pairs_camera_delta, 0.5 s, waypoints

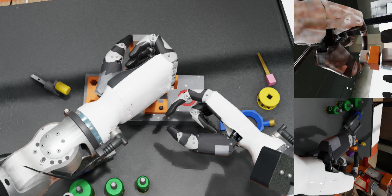R 34 37 659, -97 11 22, -5 -97 23, 17, tips 11 89 181, 0 121 181, -11 82 116, -28 85 117, -46 87 119. L -7 -85 612, 0 -83 56, -100 0 -1, 27, tips 6 -80 184, -4 -125 180, -16 -83 118, -33 -83 117, -51 -87 118. Camera 769, 0 -39 -92

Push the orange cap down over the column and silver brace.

R: position x=+0 y=+0 z=+0 rotation rx=+0.1 ry=+0.0 rz=+0.0 grip=+5 thumb thumb_x=+0 thumb_y=+1 thumb_z=+0 index index_x=+0 index_y=-1 index_z=+0 | L: position x=-1 y=+2 z=+4 rotation rx=-0.1 ry=+0.1 rz=+0.5 grip=-27 thumb thumb_x=+0 thumb_y=+0 thumb_z=+0 index index_x=+0 index_y=+0 index_z=+0
